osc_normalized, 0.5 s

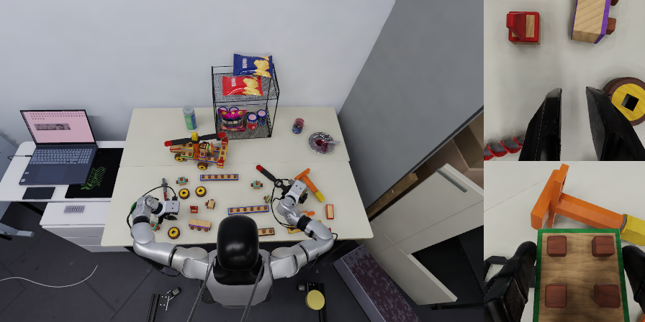R 357 -273 89, 69 -52 -51, -61 -79 -2, 63. L 244 279 59, 0 -50 -87, -100 -1 0, 19. Camera -157 8 1169, 53 -2 -85, -1 -100 2

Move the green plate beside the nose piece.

[0.049, -0.341, 0.108, -0.102, -0.076, -0.087, 0.46, 0.000, 0.000, 0.000, 0.000, 0.000, 0.000, 0.53]
